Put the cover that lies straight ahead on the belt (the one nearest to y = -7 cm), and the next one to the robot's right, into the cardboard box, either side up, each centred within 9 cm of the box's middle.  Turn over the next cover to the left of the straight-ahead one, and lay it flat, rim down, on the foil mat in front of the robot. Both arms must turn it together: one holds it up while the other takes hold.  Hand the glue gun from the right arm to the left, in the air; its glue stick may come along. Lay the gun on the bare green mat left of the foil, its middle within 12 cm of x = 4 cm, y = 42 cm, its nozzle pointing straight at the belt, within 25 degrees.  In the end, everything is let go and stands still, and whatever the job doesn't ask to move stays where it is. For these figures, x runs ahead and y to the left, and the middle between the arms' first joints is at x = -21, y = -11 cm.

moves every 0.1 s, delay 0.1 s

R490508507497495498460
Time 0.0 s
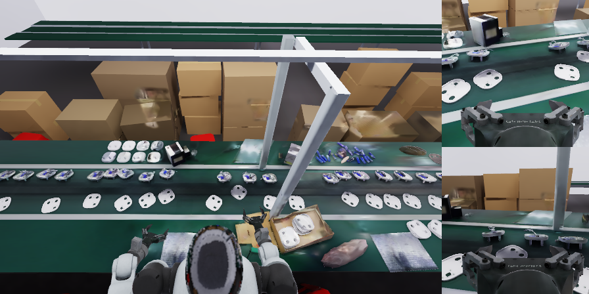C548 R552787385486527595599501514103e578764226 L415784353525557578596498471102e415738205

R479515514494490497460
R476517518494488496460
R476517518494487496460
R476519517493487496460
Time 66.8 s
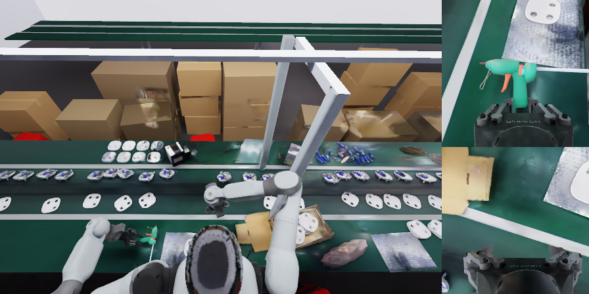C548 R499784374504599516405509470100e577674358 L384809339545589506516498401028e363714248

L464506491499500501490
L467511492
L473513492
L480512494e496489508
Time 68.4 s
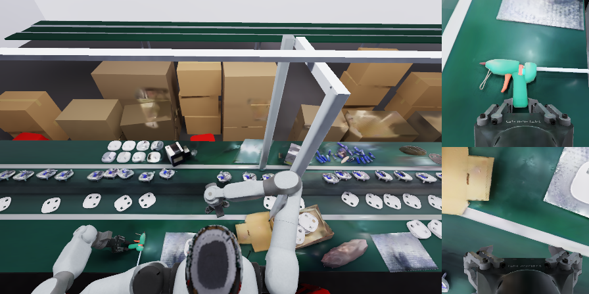C548 R499784374504599516405509470100e577674358 L365822333544589505515498401028e359706258

L500500501500500500519
L500500501500500500516
L500500500500500500505
hold
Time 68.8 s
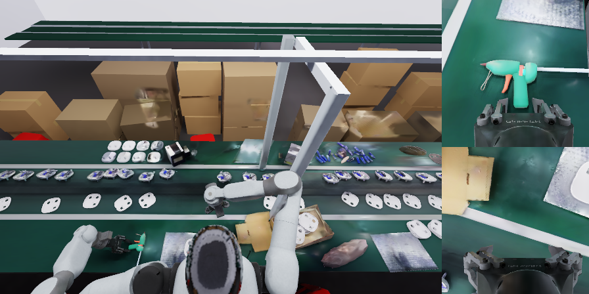C548 R499784374504599516405509470100e577674358 L365822334544589505515498401045e359706258

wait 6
L497486500
L495471500
L494464502501500500540
L494464502501500500540
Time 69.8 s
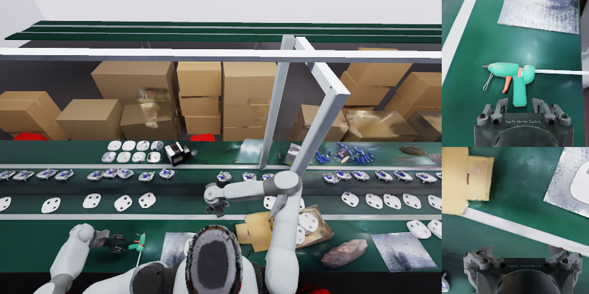C548 R499784374504599516405509470100e577674358 L363813333545589505515498401057e360706253

L494465501500500501540e502492491
L494464501500500501525e501488494
L497479500500500500514
L499494501500500500505
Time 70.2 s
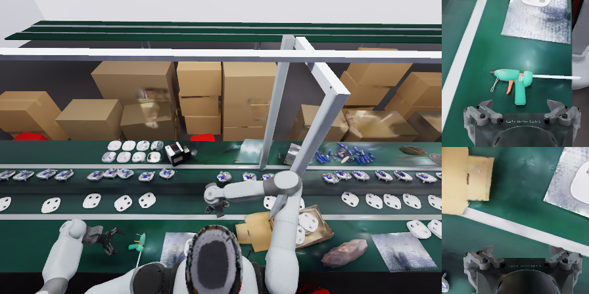C548 R499784374504599516405509470100e577674358 L361801334544590505515498401098e361705250

hold
hold
hold
hold
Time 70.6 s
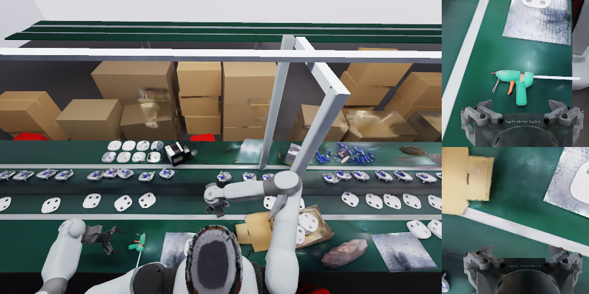C548 R499784374504599516405509470100e577674358 L361800334544590505515498401101e361704250

hold
hold
hold
hold
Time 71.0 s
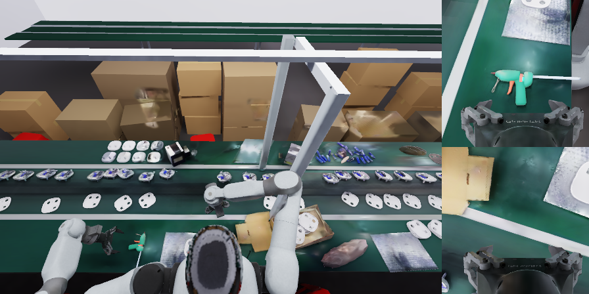C548 R499784374504599516405509470100e577674358 L361800334544590505515498401101e361704250

hold
hold
hold
hold
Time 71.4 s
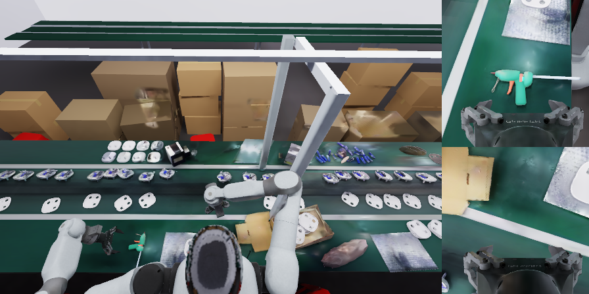C548 R499784374504599516405509470100e577674358 L361800334544590505515498401101e361704250

done
